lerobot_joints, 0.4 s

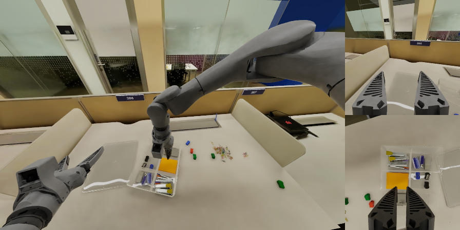R joints 58 -9 -119 -112 17 -14 59, 343 72 101, 0 -1 -100, 17 99 -1, 31. L joints 146 4 -26 -168 -34 5 18, 285 411 234, 86 32 -39, 35 -94 0, 119. Base. Camera 56 27 631, 78 0 -62, 0 -100 0
{"right_j1.pos": 58.0, "right_j2.pos": -9.0, "right_j3.pos": -118.8, "right_j4.pos": -112.0, "right_j5.pos": 16.8, "right_j6.pos": -13.8, "right_j7.pos": 59.3, "right_grip.pos": 26, "left_j1.pos": 145.6, "left_j2.pos": 3.9, "left_j3.pos": -26.4, "left_j4.pos": -167.6, "left_j5.pos": -34.4, "left_j6.pos": 5.2, "left_j7.pos": 18.2, "left_grip.pos": 99, "forward.pos": 0.0, "left.pos": 0.0, "turn_left.pos": 0.0}

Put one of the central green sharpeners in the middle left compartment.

{"right_j1.pos": 62.3, "right_j2.pos": -18.0, "right_j3.pos": -125.0, "right_j4.pos": -117.7, "right_j5.pos": 13.6, "right_j6.pos": -7.9, "right_j7.pos": 56.2, "right_grip.pos": 30, "left_j1.pos": 145.6, "left_j2.pos": 3.9, "left_j3.pos": -26.4, "left_j4.pos": -167.6, "left_j5.pos": -34.4, "left_j6.pos": 5.2, "left_j7.pos": 18.2, "left_grip.pos": 99, "forward.pos": -0.2, "left.pos": 0.2, "turn_left.pos": 0.0}
